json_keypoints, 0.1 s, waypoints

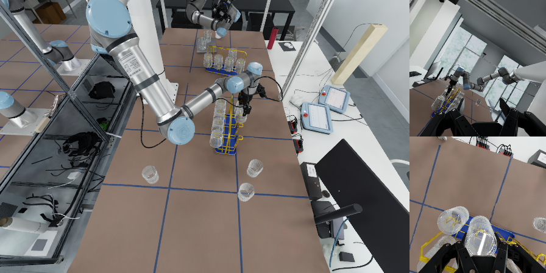R 617 -344 186, 0 -1 -100, 28 -96 1, 72. L 456 174 520, -7 -100 3, -86 7 50, 88. Camera 403 -1122 1004, -2 57 -82, 100 5 1
{"right": {"points": [617.1, -343.1, 305.9, 604.7, -299.8, 185.6, 629.9, -387.9, 186.2]}, "left": {"points": [464.1, 293.4, 515.9, 409.4, 177.7, 546.4, 502.5, 169.7, 492.7]}}

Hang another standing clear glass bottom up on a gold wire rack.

{"right": {"points": [615.8, -344.8, 282.5, 607.2, -316.2, 162.4, 624.0, -374.3, 162.5]}, "left": {"points": [464.1, 293.1, 515.8, 409.3, 177.5, 546.5, 502.2, 169.3, 492.6]}}
